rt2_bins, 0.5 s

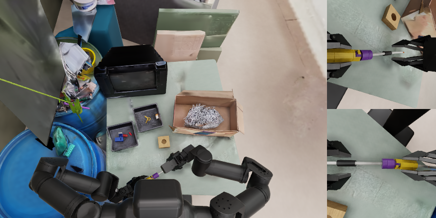R 246 -69 73, -14 33 -93, 82 56 8, 33. L 157 61 63, 36 -61 -71, -86 -51 0, 26. Camera 76 -7 1314, 38 -1 -92, 2 -100 2

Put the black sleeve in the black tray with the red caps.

0 127 128 110 128 128 128 173 128 128 128 128 128 128 255
